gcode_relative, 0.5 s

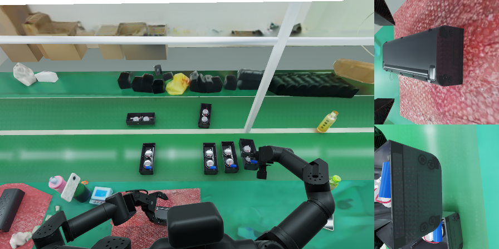R 572 -409 120, 50 5 -86, 12 99 12, 93. L 281 111 94, -9 -65 -76, 99 -15 2, 108. Camera -59 16 1244, 63 -4 -77, -7 -100 -1

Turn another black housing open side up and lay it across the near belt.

T1 G91 G1 X10.6 Y-31.7 Z-42.9 A-6.1 B-3.4 C1.7 S51.7
T2 G91 G1 X-9.2 Y4.4 Z-8.6 A3.2 B1.9 C-0.6 S107.9
